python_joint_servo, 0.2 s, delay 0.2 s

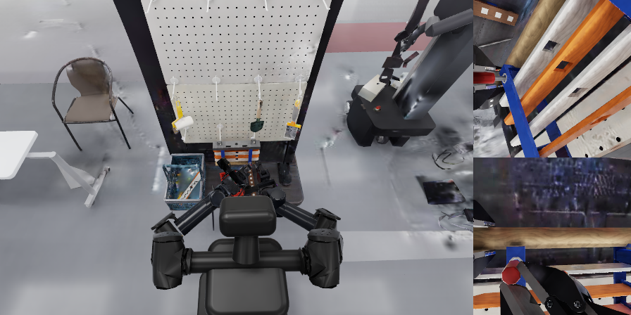R joints -32 -26 68 -74 37 27 -24, 602 -87 188, 95 31 -1, 1 0 100, 24. L joints -27 20 -52 -94 94 -2 37, 548 -36 226, 77 -43 -46, 9 -65 76, 13. Camera -156 18 1342, 57 1 -82, 0 -100 -1
right.servo_j([-0.561, -0.455, 1.188, -1.300, 0.653, 0.472, -0.424])
right.gripper.move(0.024)
left.servo_j([-0.466, 0.350, -0.910, -1.647, 1.638, -0.032, 0.650])
left.gripper.move(0.013)

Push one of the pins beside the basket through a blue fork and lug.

right.servo_j([-0.561, -0.455, 1.188, -1.300, 0.653, 0.472, -0.423])
right.gripper.move(0.000)
left.servo_j([-0.501, 0.338, -0.910, -1.595, 1.654, -0.020, 0.629])
left.gripper.move(0.010)
